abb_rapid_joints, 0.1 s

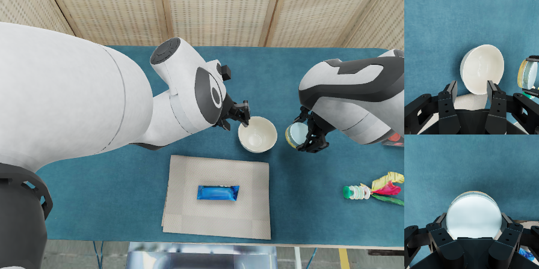R joints 4 9 -10 -140 29 143 14, 474 -273 98, 0 27 -96, -100 0 0, 73. L joints -10 18 -21 -128 -46 152 -34, 489 -88 125, 0 -50 -87, 0 -87 50, 45. Camera 153 -6 775, 42 1 -91, 4 -100 0
T_ROB_R: MoveAbsJ [3.7,9.2,-10.5,-139.7,28.9,143.4,13.8], vmax, fine, tool0;
T_ROB_R: g_MoveTo 72.9;
T_ROB_L: MoveAbsJ [-9.6,18.0,-20.5,-127.6,-46.1,151.9,-33.9], vmax, fine, tool0;
T_ROB_L: g_MoveTo 45.0;

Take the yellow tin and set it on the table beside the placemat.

T_ROB_R: MoveAbsJ [6.4,11.8,-11.3,-141.1,21.9,150.1,20.6], vmax, fine, tool0;
T_ROB_R: g_MoveTo 33.4;
T_ROB_L: MoveAbsJ [-15.6,20.2,-16.4,-125.5,-34.6,153.2,-45.8], vmax, fine, tool0;
